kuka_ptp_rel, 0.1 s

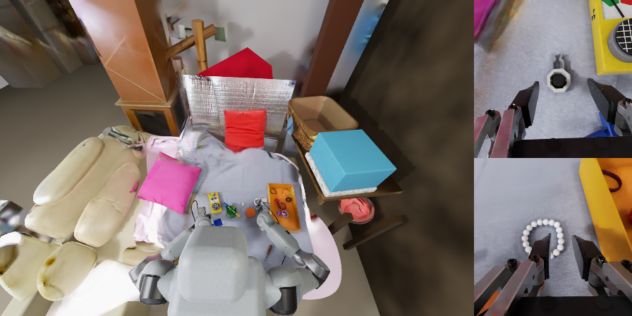R joints -42 50 -18 91 72 -19 44, 585 -234 52, 71 -7 -70, -11 -99 -1, 27. L joints 52 -59 11 -108 -85 24 -77, 447 194 56, 47 17 -87, 34 -94 0, 56. Camera -60 -49 1330, 65 2 -76, 5 -100 2

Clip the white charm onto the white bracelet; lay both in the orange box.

R: PTP_REL {A1 0.36, A2 0.83, A3 -0.46, A4 -2.11, A5 -0.67, A6 0.67, A7 -1.13}
R: GRIP(28.2)
L: PTP_REL {A1 -0.06, A2 -0.05, A3 0.40, A4 1.66, A5 0.82, A6 -0.46, A7 1.64}
L: GRIP(53.7)
